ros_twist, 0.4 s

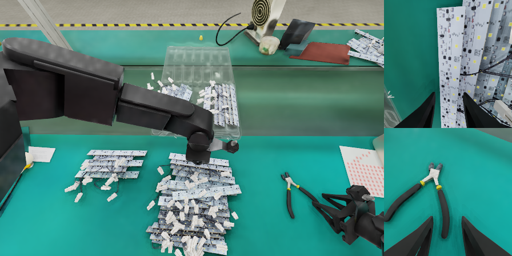R 282 -331 24, 60 36 -71, 51 -86 1, 38. L 410 13 24, -10 1 -99, -99 12 10, 37. Base. Camera 217 26 544, 50 1 -87, 1 -100 -1

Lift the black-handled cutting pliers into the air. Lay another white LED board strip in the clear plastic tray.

right_twist: {linear: {x: 0.002, y: 0.002, z: -0.018}, angular: {x: 0.00, y: -0.01, z: 0.00}}
right_gripper: {position: 0.038}
left_twist: {linear: {x: 0.008, y: -0.007, z: -0.015}, angular: {x: -0.01, y: 0.02, z: -0.03}}
left_gripper: {position: 0.038}
cmd_vel: {linear: {x: 0.000, y: 0.000}, angular: {z: 0.000}}
